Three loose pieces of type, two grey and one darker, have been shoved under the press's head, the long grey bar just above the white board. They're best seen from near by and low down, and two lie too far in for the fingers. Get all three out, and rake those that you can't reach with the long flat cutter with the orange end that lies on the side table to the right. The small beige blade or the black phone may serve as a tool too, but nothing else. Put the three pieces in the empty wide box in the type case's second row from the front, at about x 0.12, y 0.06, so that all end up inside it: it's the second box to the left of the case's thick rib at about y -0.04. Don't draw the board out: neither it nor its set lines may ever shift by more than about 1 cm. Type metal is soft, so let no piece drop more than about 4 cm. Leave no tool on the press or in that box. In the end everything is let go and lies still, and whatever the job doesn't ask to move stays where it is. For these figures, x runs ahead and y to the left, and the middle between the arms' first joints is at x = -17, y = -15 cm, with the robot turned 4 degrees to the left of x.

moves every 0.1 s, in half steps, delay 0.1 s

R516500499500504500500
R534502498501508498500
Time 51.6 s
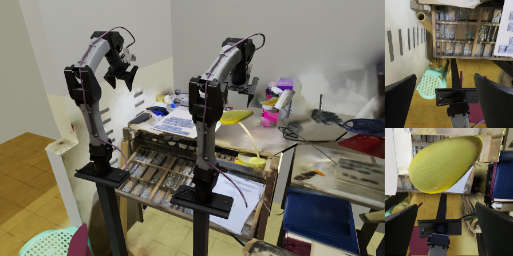C529 R547604485517588543593500464087 L416600533517588545592502462087

R577502497504520498495
R614500497508528496495
R638498498511532496492
R645490503513532492495
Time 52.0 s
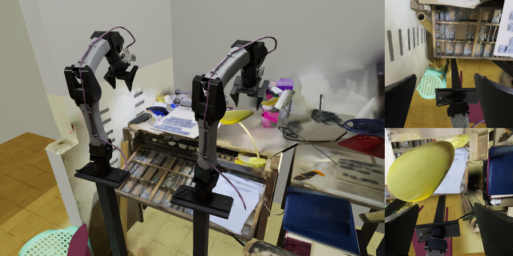C529 R560606483523589540587499451082 L416600533517588545592502462087

R641496505514532491493
R638506508514532491500
R630532509512528494495
R623550512511526496500
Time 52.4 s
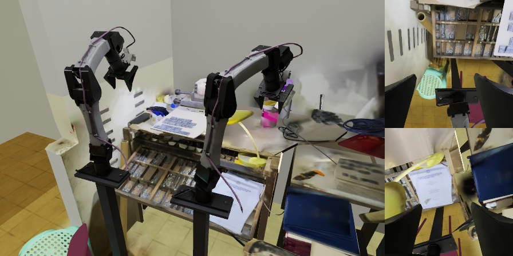C529 R585610483534586538577498436074 L416600533517588545592502462087

R615570513510526497500
R607590510506526502500
R604606507504528505494
R605612506502528504494
